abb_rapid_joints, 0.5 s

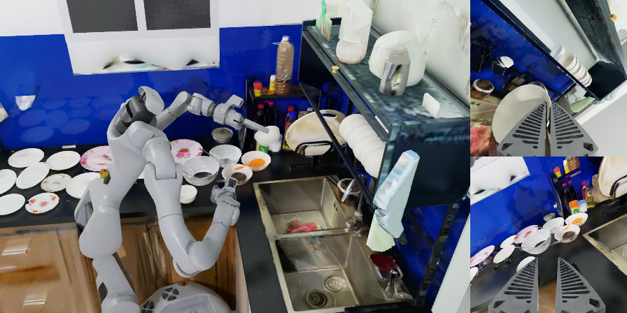R joints -62 -62 -26 -138 59 -30 13, 301 80 228, 22 88 -43, 84 -40 -38, 35. L joints 56 37 -20 -134 -114 54 23, 514 86 483, 68 -71 -18, -43 -59 68, 5. Camera -217 -1385 1468, 31 77 -56, 93 -37 0
T_ROB_R: MoveAbsJ [-62.2,-61.6,-25.6,-138.4,58.6,-29.9,13.4], vmax, fine, tool0;
T_ROB_R: g_MoveTo 35.1;
T_ROB_L: MoveAbsJ [56.5,36.7,-20.5,-134.3,-113.7,53.5,22.7], vmax, fine, tool0;
T_ROB_L: g_MoveTo 5.4;

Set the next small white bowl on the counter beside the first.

T_ROB_R: g_MoveTo 36.1;
T_ROB_L: MoveAbsJ [62.6,33.7,-23.6,-136.9,-104.5,55.5,15.5], vmax, fine, tool0;
T_ROB_L: g_MoveTo 0.0;
